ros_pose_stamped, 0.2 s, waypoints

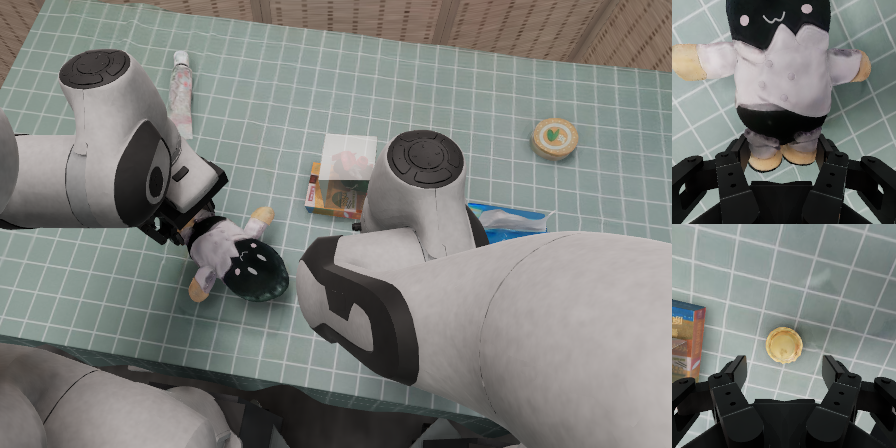R 277 -2 91, 0 5 -100, -97 -26 -2, 67. L 304 293 85, -8 -6 -100, -88 47 4, 55. Camera 28 23 827, 38 6 -92, 16 -99 0
right_pose: {position: {x: 0.2768, y: -0.0015, z: 0.0912}, orientation: {x: -0.793, y: 0.609, z: 0.014, w: 0.020}}
right_gripper: {position: 0.0669}
left_pose: {position: {x: 0.3040, y: 0.2934, z: 0.0852}, orientation: {x: 0.514, y: -0.856, z: 0.008, w: 0.049}}
left_gripper: {position: 0.0554}

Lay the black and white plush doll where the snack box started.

right_pose: {position: {x: 0.2795, y: 0.0035, z: 0.0806}, orientation: {x: -0.787, y: 0.617, z: 0.023, w: 0.019}}
right_gripper: {position: 0.0670}
left_pose: {position: {x: 0.3028, y: 0.2950, z: 0.0669}, orientation: {x: 0.499, y: -0.866, z: 0.006, w: 0.044}}
left_gripper: {position: 0.0154}
